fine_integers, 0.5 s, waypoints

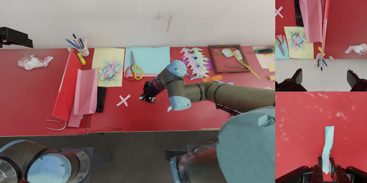R 347 -30 20, -6 41 -91, -99 -13 0, 16. L 371 377 438, 49 0 -87, 0 100 0, 87. Camera 70 14 758, 39 -1 -92, -2 -100 1
34726,-3007,2028,-21243,18571,4689,1557,37121,37664,43840,-15,26286,-35,8743

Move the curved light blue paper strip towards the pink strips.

34821,-3707,2099,-19072,16654,7652,2644,37122,37664,43844,-15,26285,-35,8745
